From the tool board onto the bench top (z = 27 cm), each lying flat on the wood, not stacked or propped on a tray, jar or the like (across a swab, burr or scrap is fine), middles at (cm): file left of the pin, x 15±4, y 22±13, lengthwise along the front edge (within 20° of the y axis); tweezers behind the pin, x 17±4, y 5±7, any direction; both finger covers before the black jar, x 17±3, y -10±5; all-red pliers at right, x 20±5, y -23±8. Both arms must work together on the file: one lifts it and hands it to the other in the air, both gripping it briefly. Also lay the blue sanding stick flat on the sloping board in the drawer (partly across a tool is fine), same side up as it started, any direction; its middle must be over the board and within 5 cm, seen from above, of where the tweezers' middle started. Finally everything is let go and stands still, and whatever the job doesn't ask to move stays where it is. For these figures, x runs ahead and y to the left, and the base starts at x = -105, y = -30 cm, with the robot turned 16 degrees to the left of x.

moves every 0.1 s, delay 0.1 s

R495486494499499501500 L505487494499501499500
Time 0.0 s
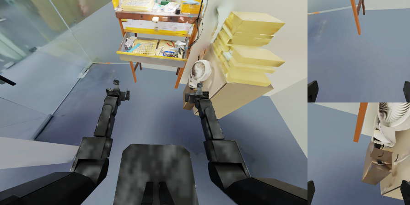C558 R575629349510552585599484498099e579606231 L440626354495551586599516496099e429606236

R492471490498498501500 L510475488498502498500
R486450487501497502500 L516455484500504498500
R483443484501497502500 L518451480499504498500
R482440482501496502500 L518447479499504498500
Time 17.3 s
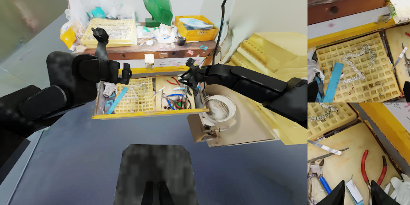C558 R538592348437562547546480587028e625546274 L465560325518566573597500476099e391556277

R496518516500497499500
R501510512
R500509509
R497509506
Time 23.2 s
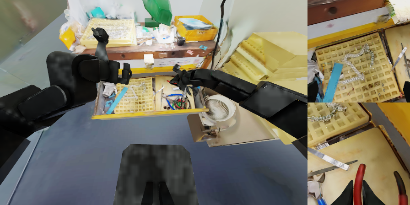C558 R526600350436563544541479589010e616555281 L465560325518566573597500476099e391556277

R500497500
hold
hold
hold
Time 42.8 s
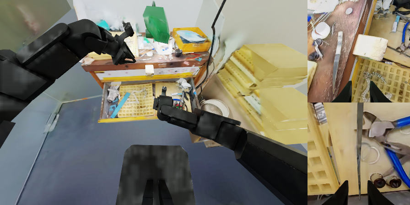C559 R512631317497594535599508488022e577588276 L478563346558571540533525409020e389541281

R502512503
R501509502
R501508500
R500507499e497507490
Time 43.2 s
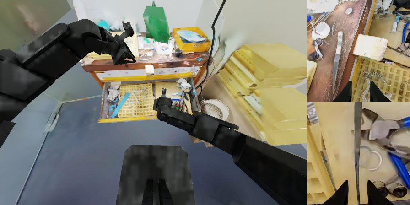C559 R513636319497594534599508487022e576591272 L478563346558571540533525409020e389541281

R500507500e496508489
R500507499
R501506499
R502504501
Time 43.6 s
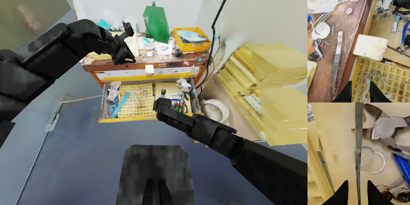C559 R512638319497594534599508487022e574593270 L478563346558571540533525409020e389541281

R501503499
R501503497
R500501498
R500501498
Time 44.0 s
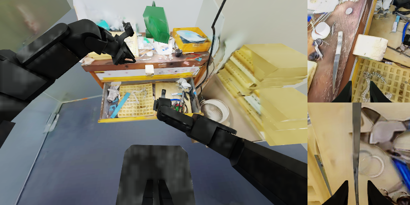C559 R513639319498594534599507487022e574594269 L478563346558571540533525409020e389541281

R500500498
R500500498
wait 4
R500499499500500500479
R500499499500500500479
R499499499500500500490
hold
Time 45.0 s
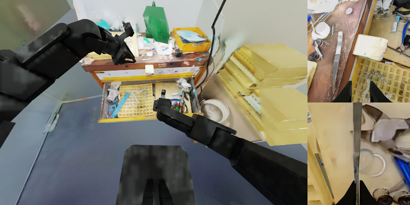C559 R512639319497594534599507487004e574594269 L478563346558571540533525409020e389541281

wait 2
R501493499
R501488498
R500475497
R498464497
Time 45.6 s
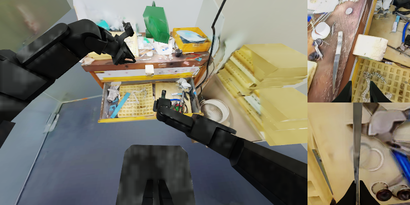C559 R512639317498595530598507484004e574593271 L478563346558571540533525409020e389541281

R499451507504497501498
R501450509504498500498
R501468507504498500498
R500485504504497500498
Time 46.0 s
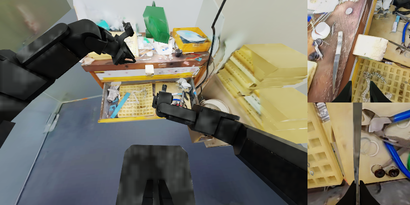C559 R511623317497595531598508484004e575584280 L478563346558571540533525409020e389541281

R503498497
R503499497
R504497499
R504497499
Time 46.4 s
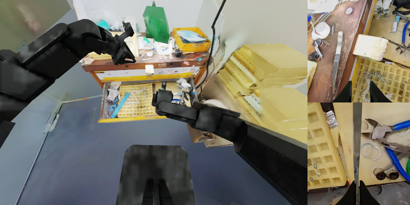C559 R511622318497594533599508485004e575582283 L478563346558571540533525409020e389541281

R503498500
hold
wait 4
R500493498502497504498 L500502495497500495500
R499487496504494509498 L501506491494500491500
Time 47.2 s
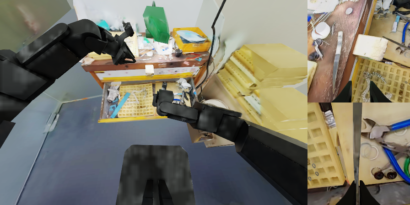C559 R511621318496594534599509487004e577583281 L478563346560570539533524409020e389542280

R499483492504493514498 L498511488492500488505
R499480491505492516498 L494510488491500486505
R499477492506492517498 L492511489491499486505
R500476493506493517498 L492513491491498486500
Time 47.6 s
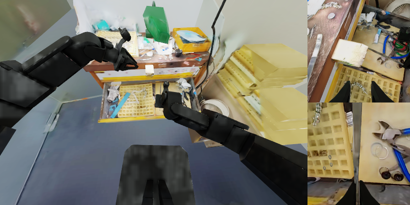C559 R510615316476589540597525502004e584589271 L481567340573562529533506406024e387546277

R501476493506493516498e522508470 L493513490490499486500
R502476494506493516498e522506471 L492513490490499486500
R503476496507492515498 L491512492491499486505
R503478496506493515498 L491513491490499486505
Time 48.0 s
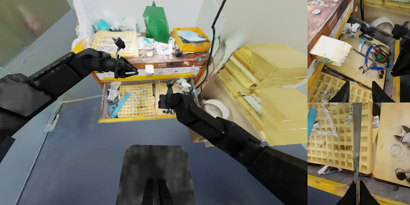C559 R508607312452577542587545519004e592593259 L481572334586547520530485406026e385551272

R502480497506493515498 L492513491490498487506
R502481499507494515498 L492513491490499487500
R502484501506494515498 L493513490490499486505
R500486501505493515498 L492514493490498487500e502516487
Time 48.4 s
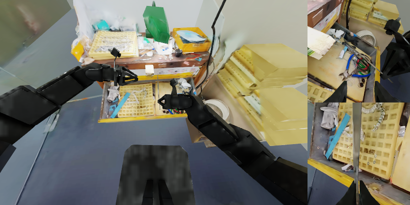C559 R506599310430559541572560536004e598594249 L481576328595530512522466409032e385556267

R501490506505494513498 L494514490490499486500e504518488
R501495508504494513498 L497513492491499485500
R501500510504495513498 L504511493490500485500
R500502512504495512498 L508510494490501484500
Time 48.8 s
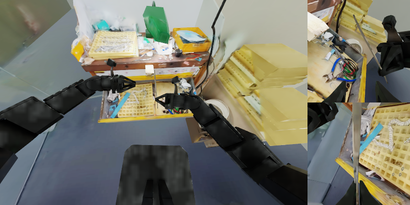C559 R503591308413536534550568553004e601594244 L479581323599512509514450415034e385562262

R498504513503494512498 L512509495490501485500
R497503516503494512498 L515511497489501485500
R496504517502496511498 L517507498491501487500
R496502518502498509498e486505506 L516506501493500490500
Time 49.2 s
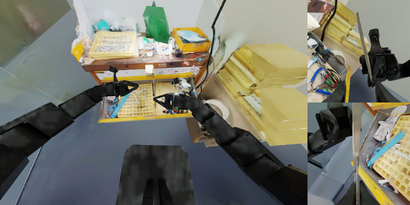C559 R501591308405518524530571564004e601595243 L482582321599491507500438422034e390569262

R494500515501498508498 L513503501495501492500
R495499513501499507498 L510502502495501494500
R498500513501499505498 L510502502496500495500
R497499512500499505498 L510501501497501495500
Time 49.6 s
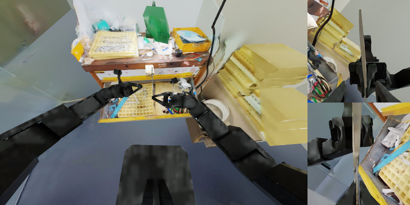C559 R499591310402508519519570568004e598596245 L486583321598481508493433426034e394573264

R496499511500499505498 L511502500496501495500
R495498509501499505498 L511502501496500496500
R497500509500500503498 L507501500498500497500
R498500508 L505501500
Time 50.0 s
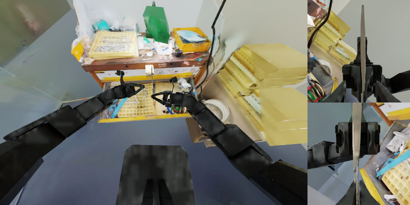C559 R498590312401502516513569571004e597596247 L489583321597476508489431429034e396575264

R499499506 L503501501
R498499505 L503501501
R498499505 L503501501
R498499505 L503501501
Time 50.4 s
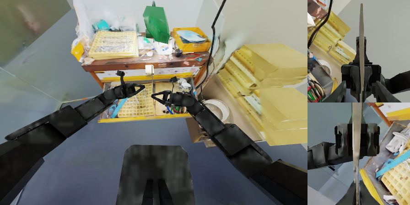C559 R498590312401502516513570571004e596596247 L489583321597476508489430429034e397575264

R499498504 L503500500
R500498503
R500499502
hold
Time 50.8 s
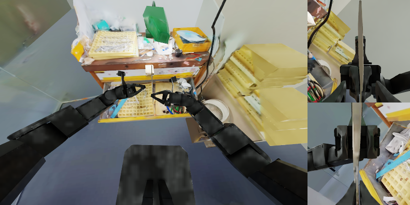C559 R497590313401501517513570570004e595596248 L490583321597476508488430429034e397576265

R500498501
R500498501
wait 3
L509496501
L517495502
L518492500
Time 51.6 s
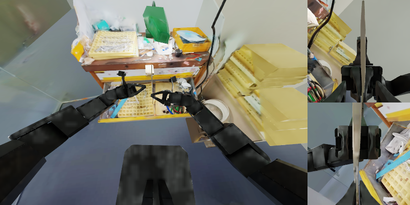C559 R497590313401501517513570570004e595596248 L491584322597476510489429430034e398576265

L515490499
L513490499
L512489500
L512488500502502499500
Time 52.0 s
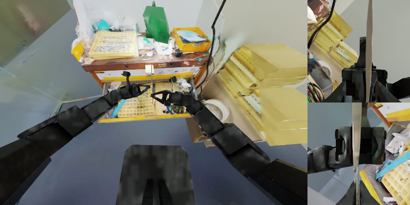C559 R497590313401501517513570570004e595596248 L496584323597476510489428431034e401578266

L509488500
L508489500
L509489499
L510489499
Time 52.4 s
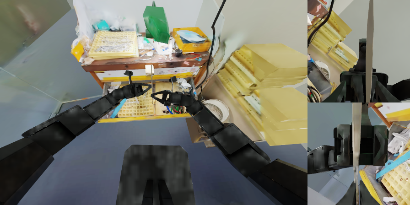C559 R497590313401501517513570570004e595596248 L499584323597476510489428432034e402579267

L509489499503501500500
L505490499503501500466
L502490499503501499466
L501491500502501500479
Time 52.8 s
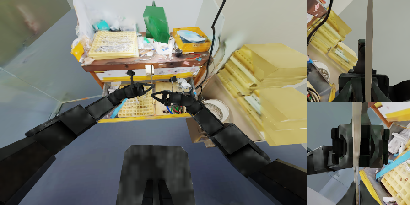C559 R497591314401501517513570570004e595596248 L501583322597476509488428431014e403579268

R499497498 L501492501502501500493
R499497498 L501493501502500500494
R499498498 L500494501501500500494
R499499498 L500495501
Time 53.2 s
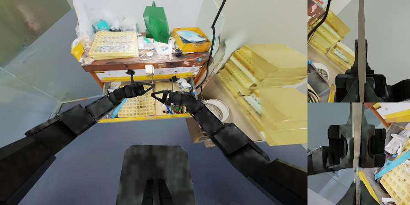C559 R498591314402501518513570570004e595596248 L502582322597476509488429431007e403579268

R499500498 L500495500
R500500498 L500496500
L500496500
L500496500
L500496500
L500497500
L500497500
L500497500
L500497500
L500498500
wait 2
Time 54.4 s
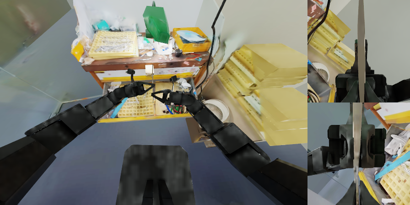C559 R498590315402501518513570570004e595596248 L502581323597476508488429430007e403579268

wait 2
R499499499500500500524
R500499499500500500524
R500498500500500500518
R501498502 L499504500
R500498502 L499505500
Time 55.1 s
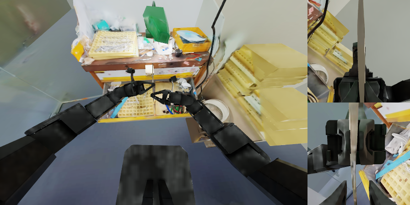C559 R497590314401501517513570570025e596596248 L502580323597475508488430430007e403579268

R501498501 L499504500
R501499501 L499503500
R516499499500500498500 L485504500501500503494
R530500498500500496500 L471505499502501505494
R531501499500501496500 L470506503501499505494
R526506501500500490500 L467504508503499511494
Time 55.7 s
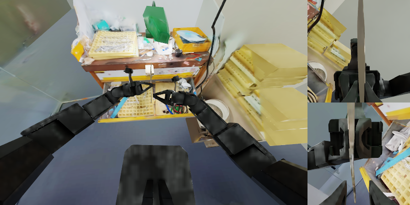C559 R502590313401504516514570570025e599594248 L498580321597476505487431429007e401577268

R519507500500498485500 L470497509506502515494
R514505501502497483500 L469488512509502517494
R512505504503496481500 L472487513509501517494
R505505503502496481500 L478488507508503517494
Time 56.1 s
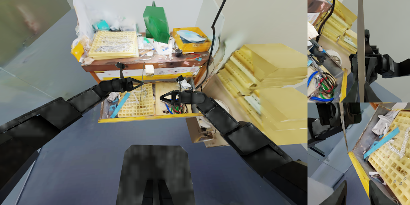C559 R510595312404524513526567569025e606589248 L487580325600496502499436423007e393567269

R504505502502496482500 L479487505508504517494
R505505501502496482500 L477486507509503517494
R506506503502496481500 L476486508509503517494
R505505502502496482500 L477487508509503517494
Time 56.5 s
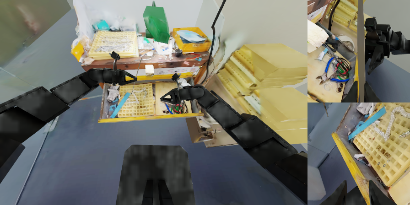C559 R511599313413549508539558571025e608585255 L479577328598519498508446416007e388557271

R505505503502496482500 L478487508509503517494
R506506502501496482500 L477487508509503517494
R505505504502496482500 L477487508509503517494
R504505503502496482500 L476487508508503517494
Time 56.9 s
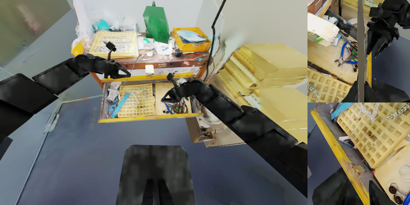C559 R514603314429570503549546574025e608580263 L472573332591541496515459410007e385548273

R503506503501496482500 L476487508508503517494e494481501
R501506502501495483500 L476487509509502516494e495483500
R498505503501495483500e492477530 L477486510509502515494
R500506504501496482500e492472533 L475483511509502516494
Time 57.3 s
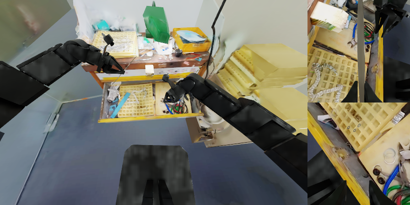C559 R517606314450587500556532576025e606575271 L464571334578562497517473405007e384542275

R505507505502495480500 L474484513509502517494
R505508505501496481500 L474488513509502517494
R501510503500496482500e483477528 L474491516508501516494
R502510506501497482505e482471530 L474493520508501516494
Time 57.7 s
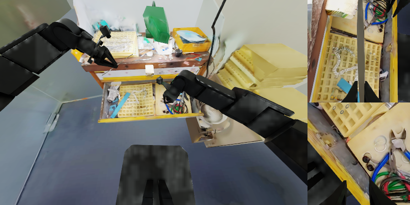C559 R518609314474597498557517580025e602567282 L457566338562578503516491402007e384534277

R507508509501497480505 L476494524508501516494e505473512
R505511507500497481500 L480496530507501515494e509472517
R502513505500497481500e472463532 L481499534507502517494
R506513506502497480500e468458533 L484503536506502515494
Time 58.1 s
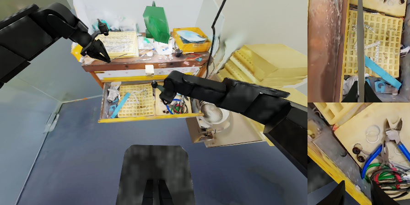C559 R520613315500600497555502583029e595557292 L446565348542590512513507401007e386526281

R505513507503497481500 L487505536506502513494
R503512503500498487500 L490501526504500508494e513485515
R501520499500498487500e468487514 L496507515502499503494e508491509
R503527499501499483500e458487515 L491515511502500505494
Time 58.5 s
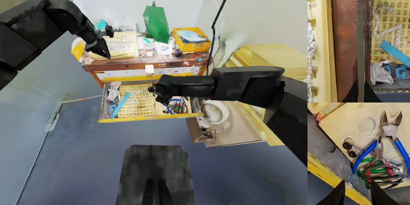C559 R521618315521598499551490586029e584547302 L442568359528594518508517402007e392524288

R500527500502497483500 L497520506
R497526499501498487500 L503519502
R502516501500501492500e477499504 L503509501499500500514
R504509503500501496500e488496502 L502502501500499500514
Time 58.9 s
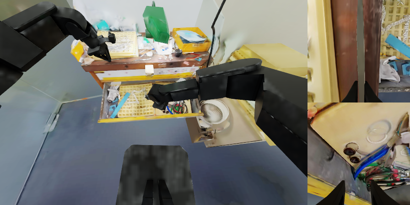C559 R520627313538592500545481587029e571545306 L440574361525595519507518402007e393525289

R502501504 L502500502500499499512
R500497507 L503500500
R500497507
R500498506
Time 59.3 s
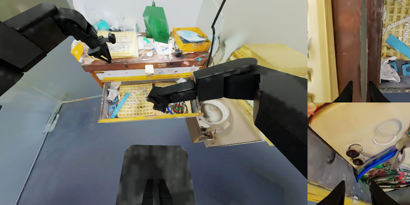C559 R521629312540591499544481588029e569546306 L440574361525595519508518402019e393525289

R500498505 L502500500
R500499502 L500488498
L497476496
Re491486504 L496471491
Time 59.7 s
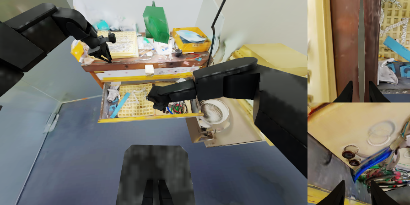C559 R521629313541591499545481587029e568545306 L441573360526595518508516402019e393525288

Re487482506 L496472487
R501496503 L493481483
L492486485e488480487
R500501497 L494489491e492480491
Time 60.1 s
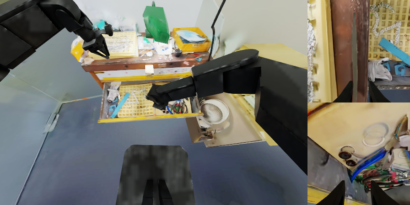C559 R521628315541591501544479587029e565540308 L443565356527595518508517402019e390521286

R501501497e490486504 L493489492
R501500497e488484504 L494493491
R501496503502498498500 L494493489
R497496503 L494492490
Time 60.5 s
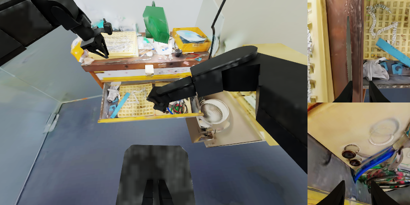C559 R522630314542591499545480587029e563539308 L443563353526595518507517402019e389517285

R498499499 L494492491
R499499498 L495492491e494484491
L494493492e494483492
Re494491502 L491493495
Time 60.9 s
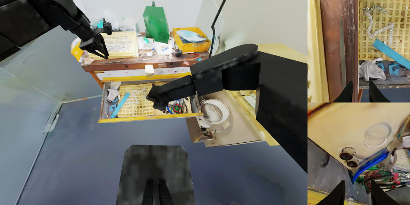C559 R521629314541591500545479587029e563538309 L444562351526595518507517402019e387515283

Re495492501 L492496497
L493497497
L493496498
R500500498 L493496497
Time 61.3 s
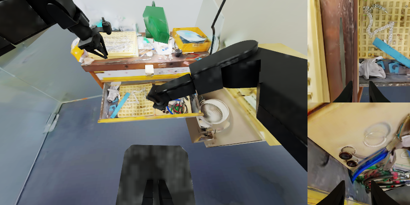C559 R521629314541591500545479587029e561536309 L444562350526595519507517402019e387513283

L494496499
L497497499
hold
hold
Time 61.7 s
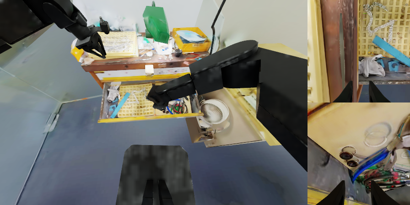C559 R521629314541591500545479587029e561536309 L442561350525595519508518402019e386513282

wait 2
R500509498
R500516497
R501518498
R501519498
R502514502
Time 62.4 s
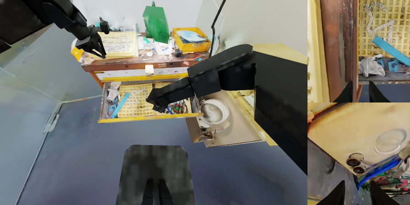C559 R521634312540592500544481587029e560539309 L442561350525595519508518402019e386513281

R502511503
R501509503
R501509502
R501510502e502512496
